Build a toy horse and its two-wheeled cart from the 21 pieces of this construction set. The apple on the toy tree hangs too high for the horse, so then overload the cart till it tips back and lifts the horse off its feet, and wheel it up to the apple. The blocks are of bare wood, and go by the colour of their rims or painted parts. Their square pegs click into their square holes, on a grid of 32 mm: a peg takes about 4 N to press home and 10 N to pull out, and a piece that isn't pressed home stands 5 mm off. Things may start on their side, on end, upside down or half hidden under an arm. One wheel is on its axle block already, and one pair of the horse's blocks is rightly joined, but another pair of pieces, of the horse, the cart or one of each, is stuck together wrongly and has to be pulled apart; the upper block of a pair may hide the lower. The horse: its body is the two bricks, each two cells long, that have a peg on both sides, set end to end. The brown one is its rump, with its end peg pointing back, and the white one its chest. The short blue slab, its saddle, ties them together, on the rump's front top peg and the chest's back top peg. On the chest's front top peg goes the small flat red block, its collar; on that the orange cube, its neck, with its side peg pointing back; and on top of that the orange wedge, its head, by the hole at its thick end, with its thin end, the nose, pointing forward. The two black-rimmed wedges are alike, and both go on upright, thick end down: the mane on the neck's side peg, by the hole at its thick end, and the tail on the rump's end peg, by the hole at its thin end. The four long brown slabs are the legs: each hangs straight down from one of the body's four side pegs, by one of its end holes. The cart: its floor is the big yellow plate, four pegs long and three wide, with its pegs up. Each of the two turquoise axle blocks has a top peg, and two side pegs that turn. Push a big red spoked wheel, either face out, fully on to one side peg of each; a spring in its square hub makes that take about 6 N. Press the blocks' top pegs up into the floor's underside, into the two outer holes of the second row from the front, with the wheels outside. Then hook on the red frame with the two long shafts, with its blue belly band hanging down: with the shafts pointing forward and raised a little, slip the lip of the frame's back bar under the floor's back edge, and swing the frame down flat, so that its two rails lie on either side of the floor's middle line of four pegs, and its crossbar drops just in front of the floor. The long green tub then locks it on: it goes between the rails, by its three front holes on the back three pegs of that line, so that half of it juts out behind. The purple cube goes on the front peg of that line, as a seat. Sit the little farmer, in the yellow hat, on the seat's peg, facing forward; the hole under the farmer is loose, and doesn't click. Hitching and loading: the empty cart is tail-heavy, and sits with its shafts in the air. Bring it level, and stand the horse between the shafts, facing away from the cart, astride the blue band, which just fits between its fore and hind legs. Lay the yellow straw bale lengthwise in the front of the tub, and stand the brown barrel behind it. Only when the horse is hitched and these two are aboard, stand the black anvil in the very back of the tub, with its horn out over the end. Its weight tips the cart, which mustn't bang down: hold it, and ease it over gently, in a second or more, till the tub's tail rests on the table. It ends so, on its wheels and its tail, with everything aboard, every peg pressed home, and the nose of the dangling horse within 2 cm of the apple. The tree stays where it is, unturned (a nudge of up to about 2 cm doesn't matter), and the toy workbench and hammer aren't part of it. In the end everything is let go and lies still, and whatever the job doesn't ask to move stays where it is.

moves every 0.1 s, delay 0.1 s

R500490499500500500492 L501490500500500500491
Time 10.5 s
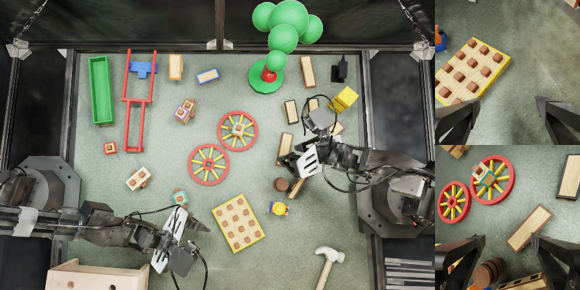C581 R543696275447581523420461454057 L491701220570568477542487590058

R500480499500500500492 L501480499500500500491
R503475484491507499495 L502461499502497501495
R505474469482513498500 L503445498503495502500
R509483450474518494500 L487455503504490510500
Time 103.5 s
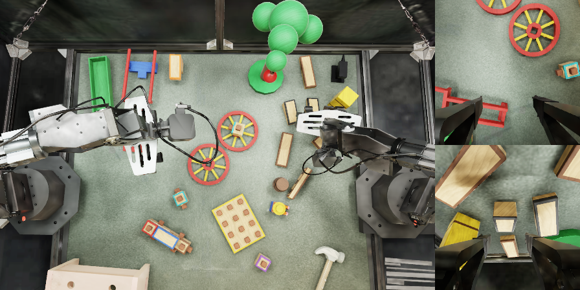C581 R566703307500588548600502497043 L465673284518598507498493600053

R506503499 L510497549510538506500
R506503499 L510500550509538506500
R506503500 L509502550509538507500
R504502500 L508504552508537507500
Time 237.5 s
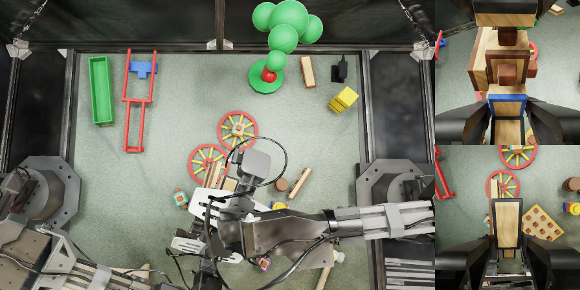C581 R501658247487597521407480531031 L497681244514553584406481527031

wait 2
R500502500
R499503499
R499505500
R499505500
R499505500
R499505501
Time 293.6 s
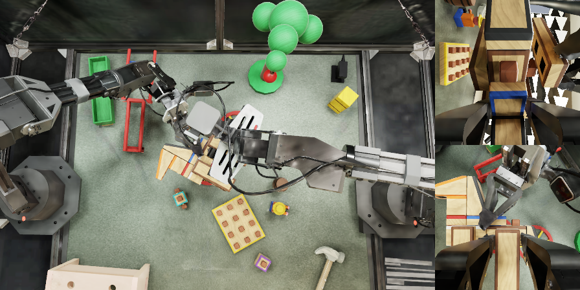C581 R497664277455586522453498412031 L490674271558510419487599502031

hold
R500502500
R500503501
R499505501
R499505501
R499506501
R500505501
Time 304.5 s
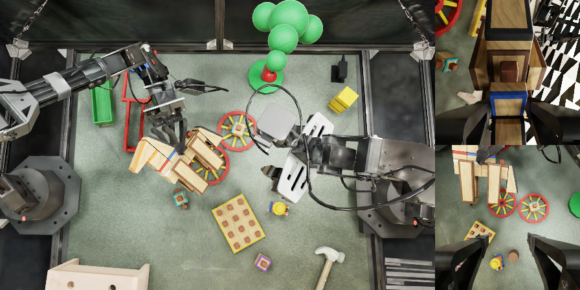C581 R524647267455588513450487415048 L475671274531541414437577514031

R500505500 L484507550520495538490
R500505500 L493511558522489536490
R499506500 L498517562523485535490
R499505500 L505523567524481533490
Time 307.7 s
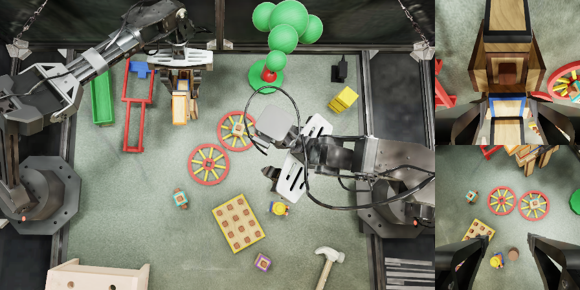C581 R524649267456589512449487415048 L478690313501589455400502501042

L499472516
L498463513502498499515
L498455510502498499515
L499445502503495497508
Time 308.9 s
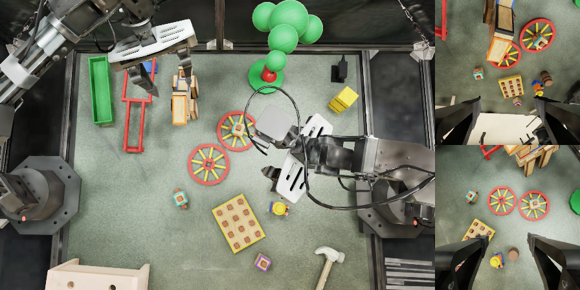C581 R524649267456589512449487415048 L478643295526590464407513465056

L503504433494488496500
L502522436493491498500
L500533437493493500500
L498547441494496502500
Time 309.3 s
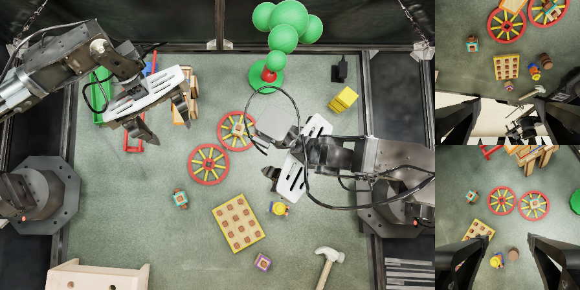C581 R524649267456589512449487415048 L479648273534586461413512452056

L497555444495498503500
L494562451496500504500
L493565456497502505500
L492569463498504506500
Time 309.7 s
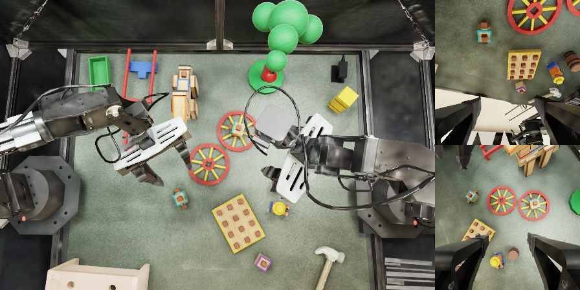C581 R524649267456589512449487415048 L477667256531585458413507450056

L491574467498505507500
L492573475499505507500
L492570481500504506500
L494559488500503505500
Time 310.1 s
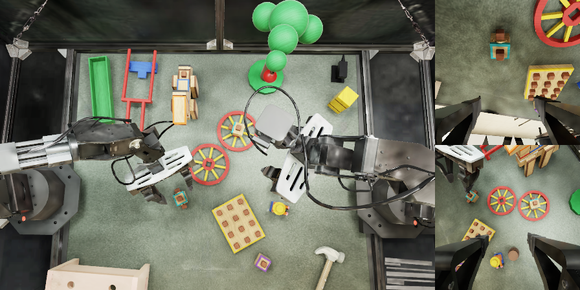C581 R524649267456589512449487415048 L476691248524587456410502456056

L495548493500501504500
L496530496
L495516496
L494509495
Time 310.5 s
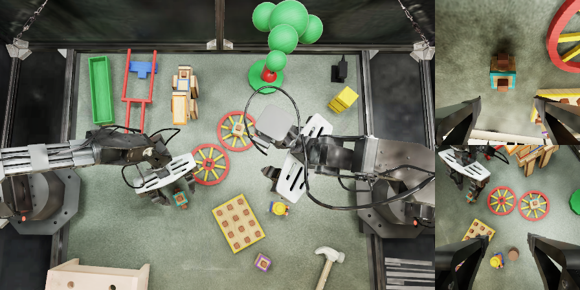C581 R524649267456589512449487415048 L476701247522587457410501456056

L495507495
L495507495
L495506495
L496505497
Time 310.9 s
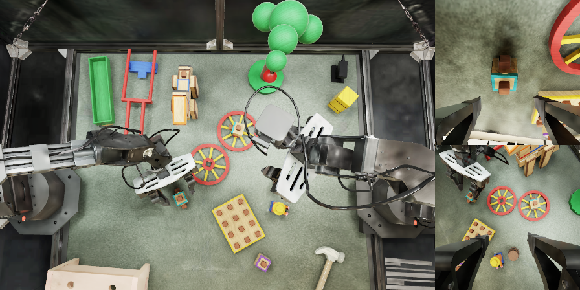C581 R524649267456589512449487415048 L475702246521587456410500456056

L497503497
L499501499
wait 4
L500504499500501500500
L499509497499502500500
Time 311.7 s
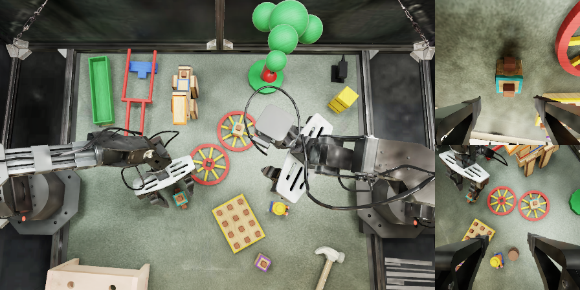C581 R524649267456589512449487415048 L474703246520587456410499457056

L500512498
L500513499
L500512500
L500511500
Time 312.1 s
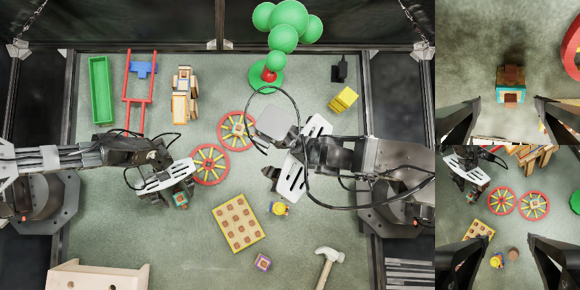C581 R524649267456589512449487415048 L474708245519587455409499458056

L499508500
L500507501
L500508501
L500509501
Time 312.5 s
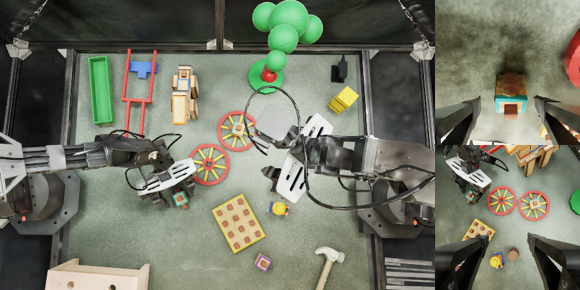C581 R524649267456589512449487415048 L474710245519587455409499458056

L500507501
L499506501
L500503501
L500502501
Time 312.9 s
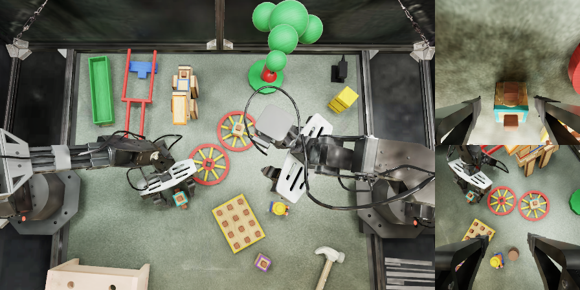C581 R524649267456589512449487415048 L474713245519587455409499458056

hold
hold
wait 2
L500500501500500500460
L500500502500500500460
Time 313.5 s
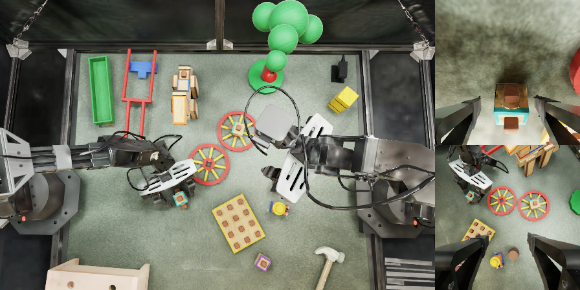C581 R524649267456589512449487415048 L474713245519587455409499458043

L500499501500500500460
L501499501500500500470
L500500500500500500470
L500500500500500500470
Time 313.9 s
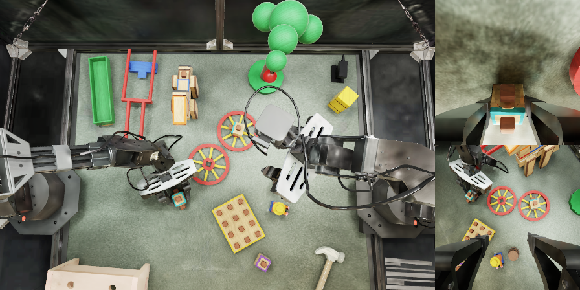C581 R524649267456589512449487415048 L474713245519587455409499458031

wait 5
L500491501
L500483500
L501467500502501498490
L504453500503503495490
L505443496511511488490
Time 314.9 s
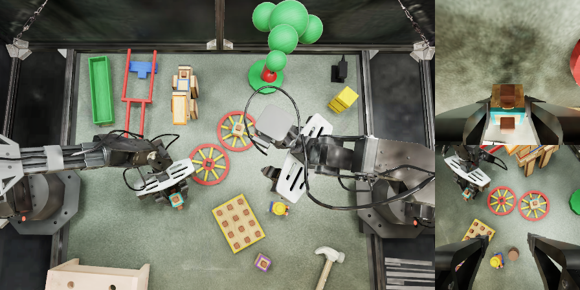C581 R524649267456589512449487415048 L473705245519587455409498459031

L504439491518518482490
L506445489524522477490
L507453490526524475490
L507463494527524475490
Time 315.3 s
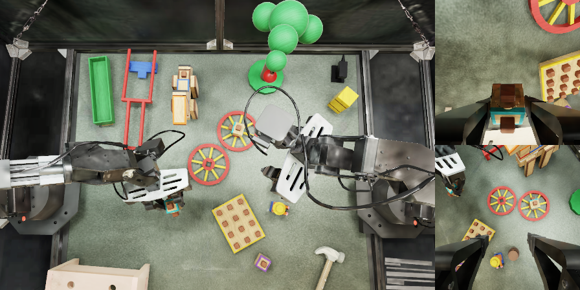C581 R524649267456589512449487415048 L474687241531591471405528484031

L507469496527524475490
L508473498527524474490
L509475499527524474490
L511477500528524474490
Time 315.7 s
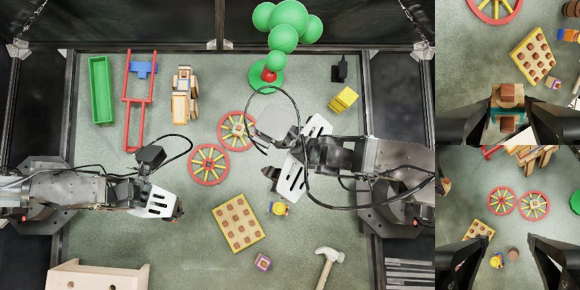C581 R524649267456589512449487415048 L476677240552585488419553523031

L512478500528525474490
L512480500528526475490
L511482500529525476490
L510486500529525477490
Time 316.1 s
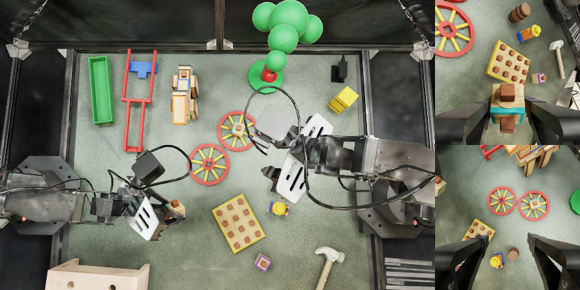C581 R524649267456589512449487415048 L479671240572569495448559562031

L509490498530527477490
L507498500530527479490
L506503502531527481490
L507518512531527485490
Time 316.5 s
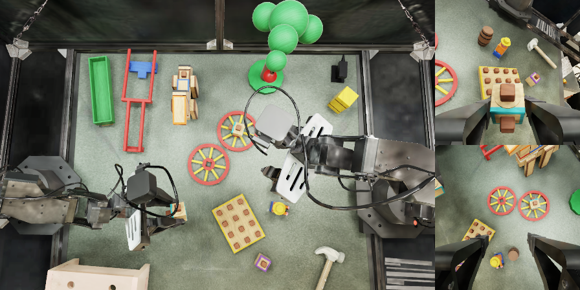C581 R524649267456589512449487415048 L481670240586551491487538592031

L507533519530526489490
L511545533525522494490
L515550542519517498490
L517543545510510500490
